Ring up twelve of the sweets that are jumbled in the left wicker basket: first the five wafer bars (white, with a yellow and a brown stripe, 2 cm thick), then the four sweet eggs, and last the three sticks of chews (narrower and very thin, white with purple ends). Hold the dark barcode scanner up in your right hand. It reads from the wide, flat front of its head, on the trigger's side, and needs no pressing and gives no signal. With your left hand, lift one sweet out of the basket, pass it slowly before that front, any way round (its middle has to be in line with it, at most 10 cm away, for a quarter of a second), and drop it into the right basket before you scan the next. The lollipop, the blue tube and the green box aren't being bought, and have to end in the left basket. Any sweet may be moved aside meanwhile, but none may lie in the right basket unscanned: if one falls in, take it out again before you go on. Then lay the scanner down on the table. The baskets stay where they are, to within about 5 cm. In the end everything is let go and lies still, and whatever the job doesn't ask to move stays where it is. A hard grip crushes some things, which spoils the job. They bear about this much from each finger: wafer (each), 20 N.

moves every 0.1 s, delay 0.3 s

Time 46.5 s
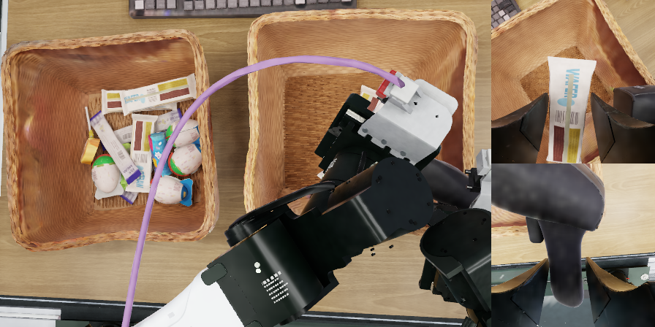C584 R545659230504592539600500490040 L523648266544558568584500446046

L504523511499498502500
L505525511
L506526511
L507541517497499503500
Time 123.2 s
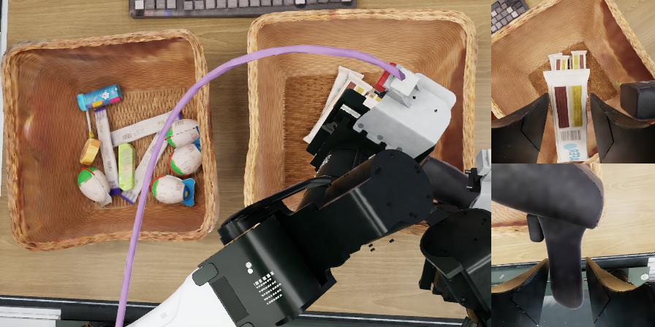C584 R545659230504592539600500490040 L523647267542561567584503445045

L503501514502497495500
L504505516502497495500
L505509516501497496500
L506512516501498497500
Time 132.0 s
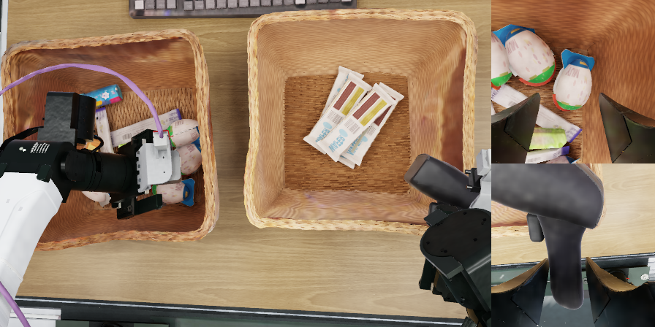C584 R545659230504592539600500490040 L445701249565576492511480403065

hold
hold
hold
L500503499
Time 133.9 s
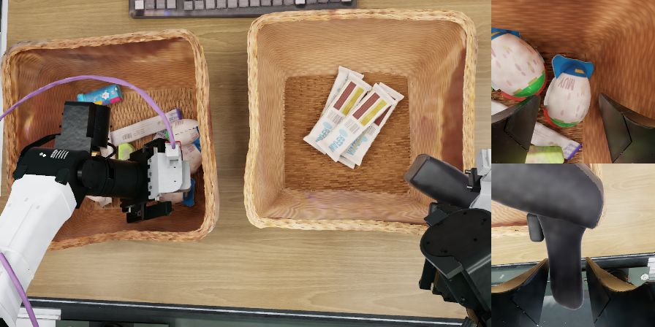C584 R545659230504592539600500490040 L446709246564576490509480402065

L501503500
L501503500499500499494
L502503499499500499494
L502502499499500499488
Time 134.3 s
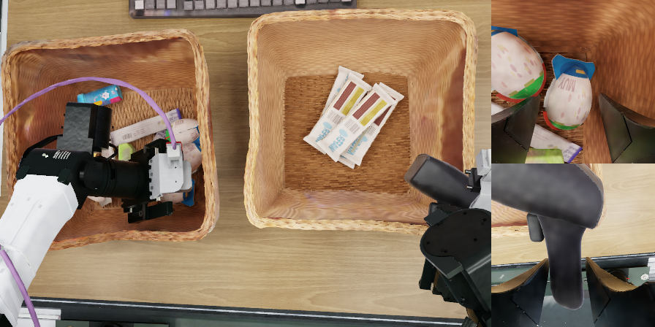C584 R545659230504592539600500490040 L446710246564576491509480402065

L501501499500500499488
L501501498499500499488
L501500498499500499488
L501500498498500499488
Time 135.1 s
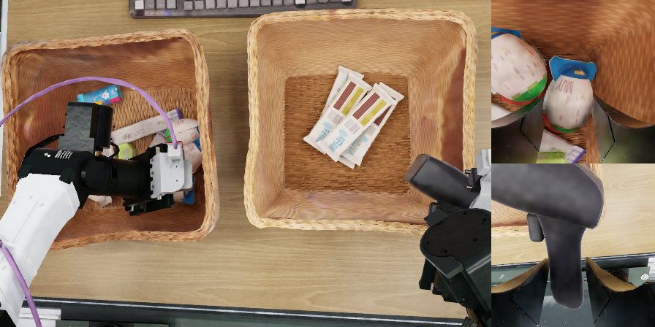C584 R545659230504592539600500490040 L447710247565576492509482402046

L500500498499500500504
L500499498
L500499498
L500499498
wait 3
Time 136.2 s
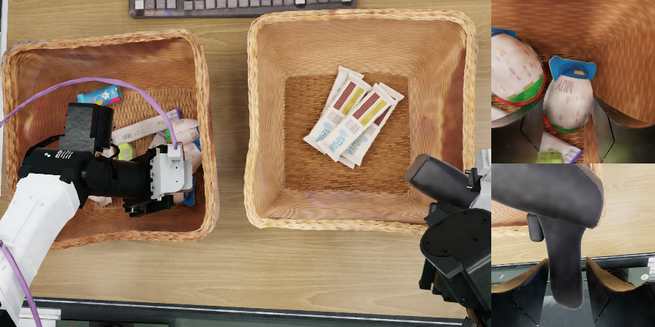C584 R545659230504592539600500490040 L447710246565575490509480402046

L500500503
L499493505
L497485507
L495472510502498500500
L493459515504497500500
L489446521508492499500
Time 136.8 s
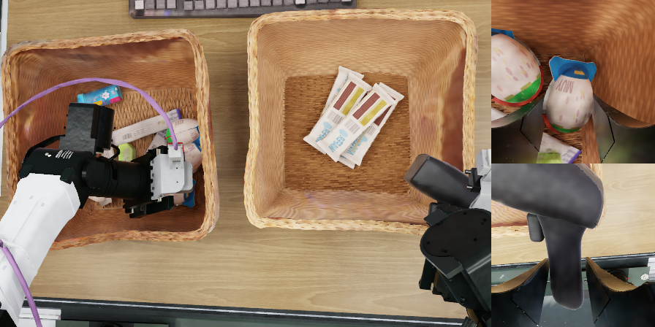C584 R545659230504592539600500490040 L447710245565575489509478403046

L484437523510488499500
L484443520510487499500
L487453517508488499500
L493470510504492499500
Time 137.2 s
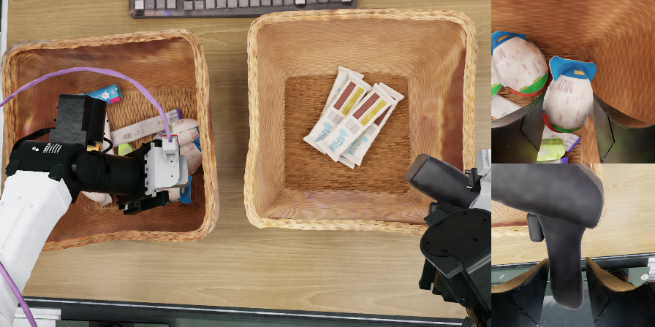C584 R545659230504592539600500490040 L445700249565576494512481403046

L496482506502494499500
L497486506503496499500
L497487508504497499500
L497487508504497499500
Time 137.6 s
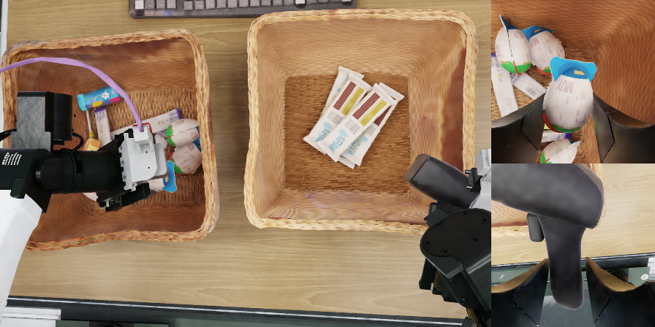C584 R545659230504592539600500490040 L443691252565576502520485403046

L497487509505498499500
L497488509505498499500
L498489507504499499500
L500494504
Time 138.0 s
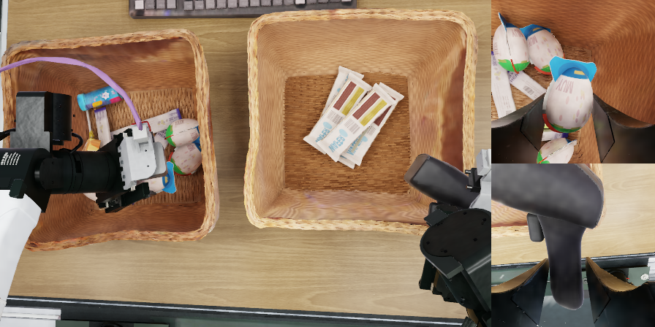C584 R545659230504592539600500490040 L442691252565576502522484404046

L501498501
hold
L500502499
L500502499
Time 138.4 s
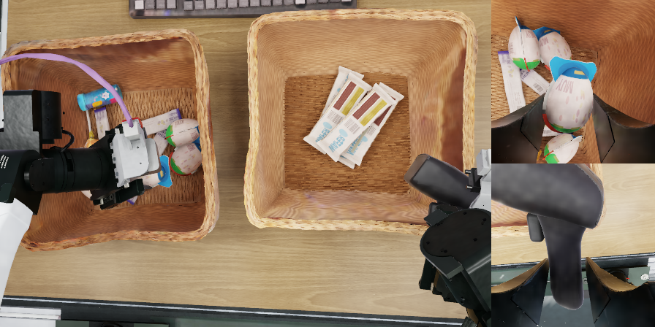C584 R545659230504592539600500490040 L442688254566575506522488403046

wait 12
L503492500500498499500
L505483501500495499500
L514460503502490497500
L522437506504485495500
L539422509508480494500
L554420508508477494500
L567435507507474494500
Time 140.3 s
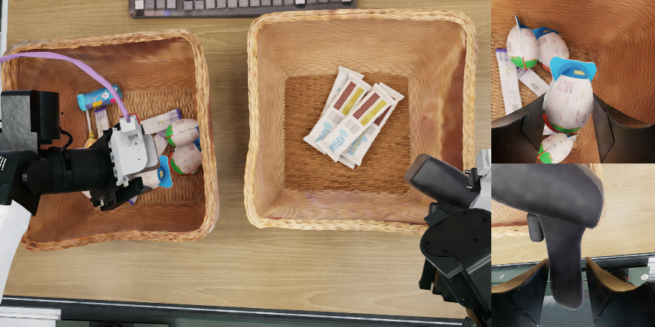C584 R545659230504592539600500490040 L444682254566574509530485406046

L571448513507470496500
L573459522508466497500
L574461529511463497500
L576461535514462496500
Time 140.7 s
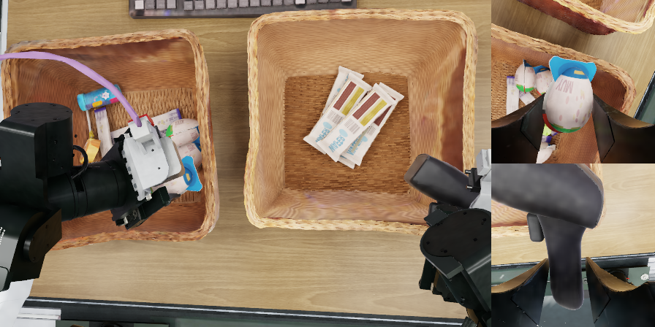C584 R545659230504592539600500490040 L467662249567570523543488411046

L577464539515461496500
L577470540515461495500
L576472539516462495500
L564477539516465494500
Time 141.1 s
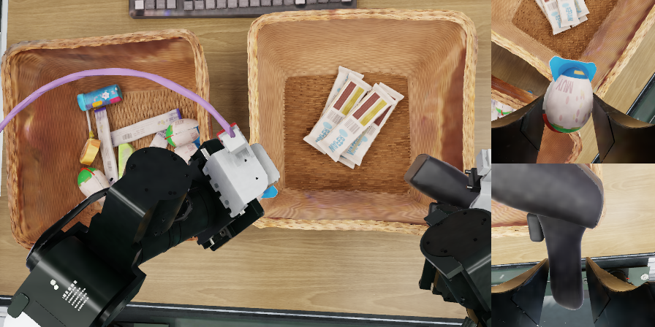C584 R545659230504592539600500490040 L493656249559571540561493421046

L554480538516468493500
L532487537514474493500
L517490535513480493500
L508490532512486493500
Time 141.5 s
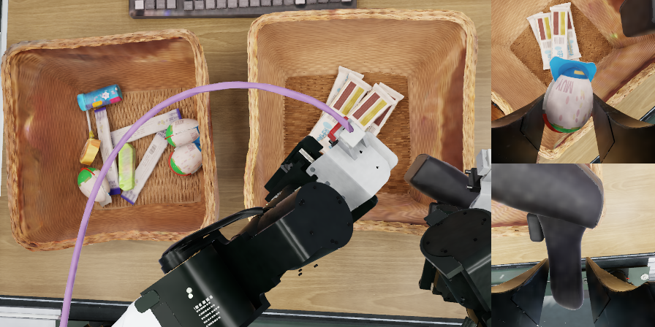C584 R545659230504592539600500490040 L514656252549569554575499434046

L508488528511489493500
L508492527511491494500
L507497527509492495500
L507500527509492495500
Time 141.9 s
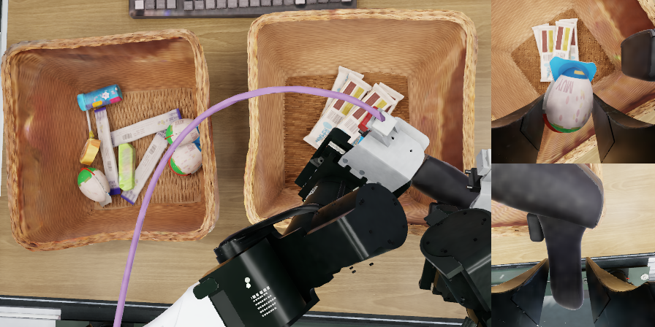C584 R545659230504592539600500490040 L518658257543566561581500442046

L506501527508493496500
L506503525508493496500
L506505524508494497500
L508512528507494497500
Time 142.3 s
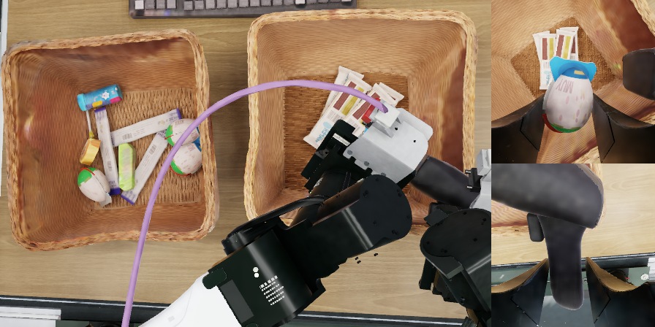C584 R545659230504592539600500490040 L519660260543565562582500443046

L510520533507495497500
L502536541504495499500
L494550546501496501500
L487549544499496502500
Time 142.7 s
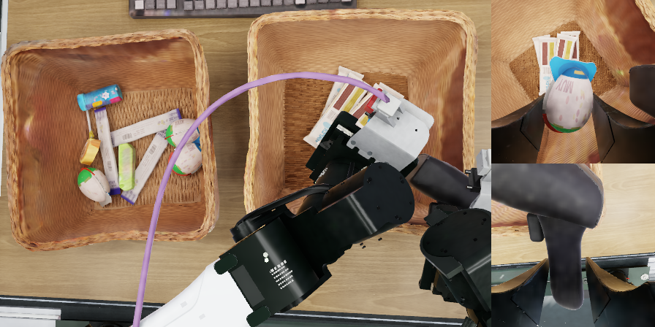C584 R545659230504592539600500490040 L521665264542565563583499445046

L484543540499497502500
L489526531
L495514524504500499500
L501503517506500498517
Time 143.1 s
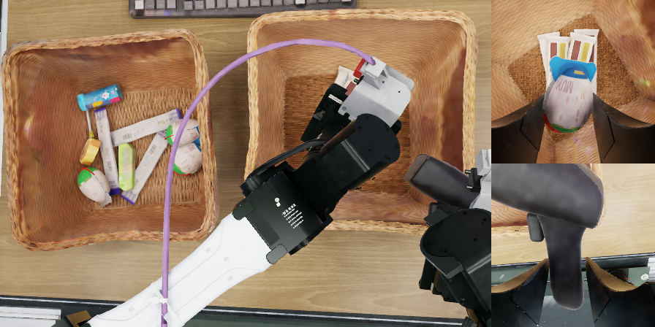C584 R545659230504592539600500490040 L516683274536572559585499448046

L504498515507499498517
L504496514507499499514
L502497513507498499500
L502497513507498499500
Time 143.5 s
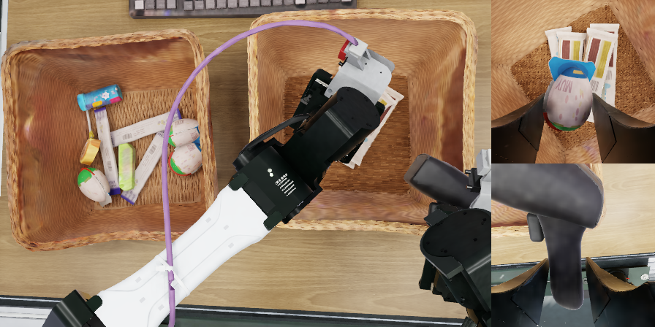C584 R545659230504592539600500490040 L515688276538574556584498446061

L502496514507497499500
L501497513507497500500
L499499510505497500500
L498499507504498501500
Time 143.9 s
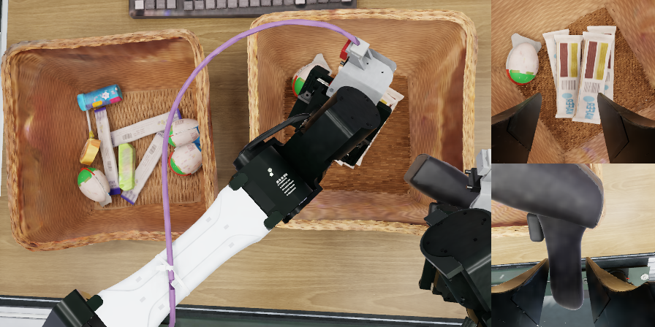C584 R545659230504592539600500490040 L516687277539572557584498446062

L499499503
hold
hold
hold
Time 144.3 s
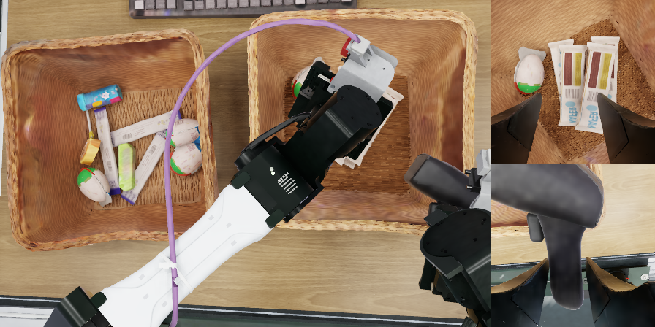C584 R545659230504592539600500490040 L515687280537570561585500448062

L500501498
L500501498
L500501498
L500501498
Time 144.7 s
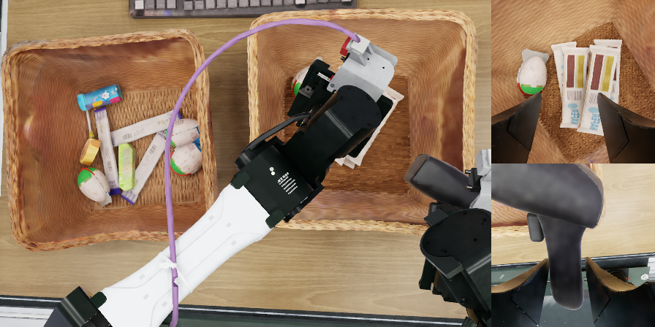C584 R545659230504592539600500490040 L515687280537570562586501448062

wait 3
L496491496498501500500
L492482494
L480461489496501500500
L468438485496501500500
L451418483496501497500
L440404483497502494500
L427416480496502492500
L419438476494503493500
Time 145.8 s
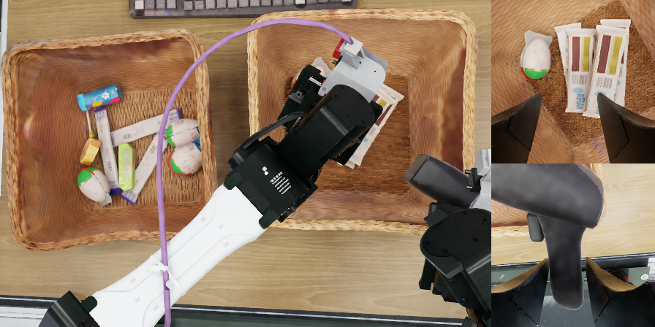C584 R545659230504592539600500490040 L505679276534576556585500448062

L415468472492504494500
L414493467489505495500
L418513466488506495500
L424521469490506493500
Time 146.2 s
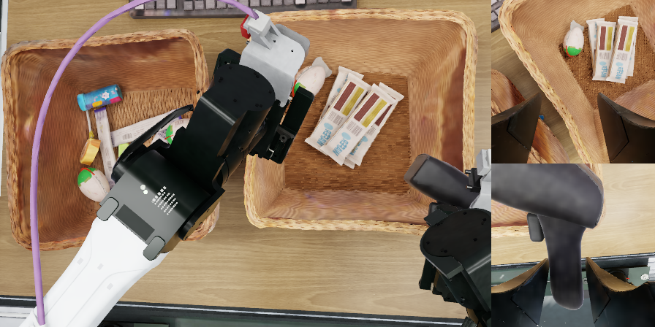C584 R545659230504592539600500490040 L483659275538573557587494451062

L441536471493506492500
L457547475495505492500
L479548482499505493500
L491542493503505493500
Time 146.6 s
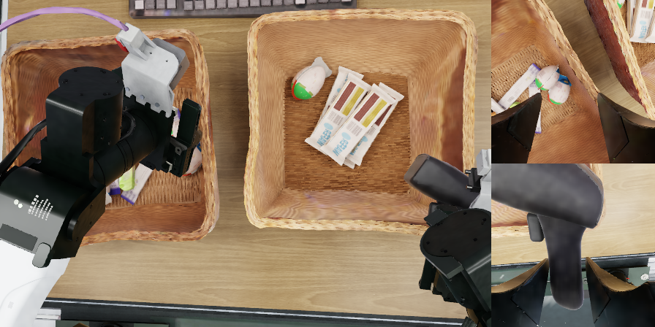C584 R545659230504592539600500490040 L451671267538580547588484456062

L499524502507504494500
L501510508509503494500
L504496511510502495500
L505490510508502495500
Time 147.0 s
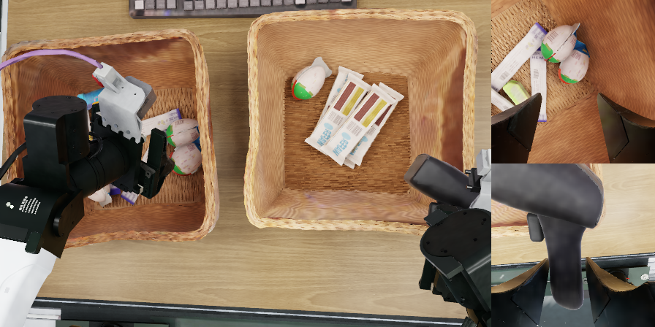C584 R545659230504592539600500490040 L445689260540582540587479456062

L505488507507502496500
L505488504505502496500
L504488503504502496500
L504489501503502496500
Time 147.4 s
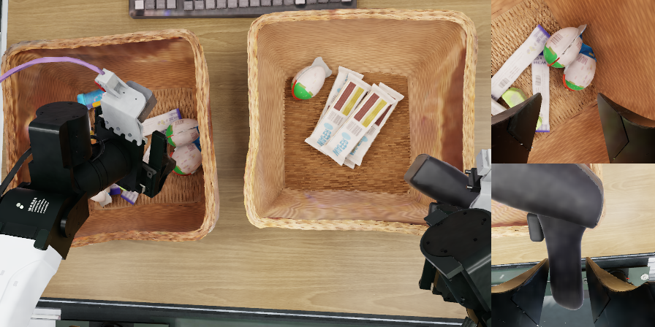C584 R545659230504592539600500490040 L445690262541580544587480455062

L503490501503502497500
L502493501502501498500
L502496501
hold
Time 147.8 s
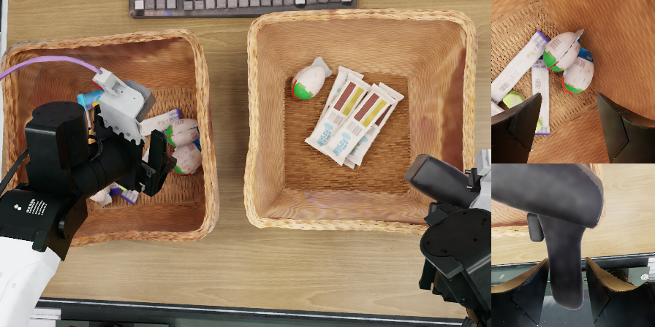C584 R545659230504592539600500490040 L445688263544578545586479453062

hold
hold
L503509501
L507518500500500502500
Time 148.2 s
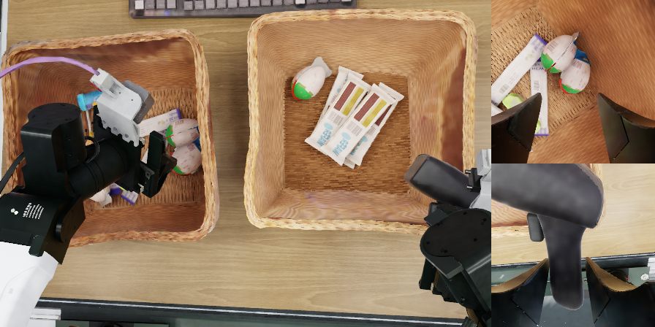C584 R545659230504592539600500490040 L446687263545577546585478453062

L512534499
L516548496498500504500
L515547498497499504500
L510539501498498503500
L503521505500497502500
L500511506501497502500
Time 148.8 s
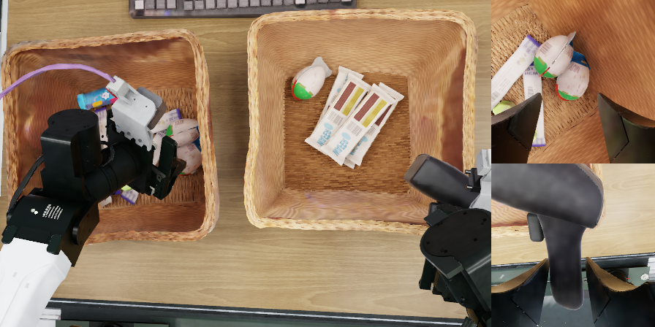C584 R545659230504592539600500490040 L450697261545578544584479450062

L499507504500497502500
L499508501499497502500
L499509499498497502500
L499510498498497502500
